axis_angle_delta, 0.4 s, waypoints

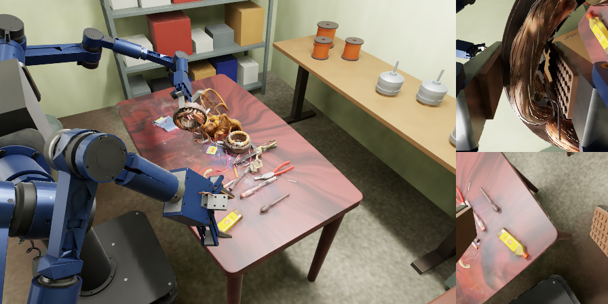R 324 -508 391, 59 1 -81, -53 -75 -40, 75. L 476 58 286, -40 -90 -19, 39 2 -92, 28. Camera 120 -840 918, 39 64 -66, 85 -52 0

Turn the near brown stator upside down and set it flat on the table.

right position: 0.0 0.0 0.0; rotation: -0.52 -0.51 -0.68 0.1
left position: 0.5 -2.6 6.3; rotation: -0.61 0.66 0.44 25.0; gripper: 0.0
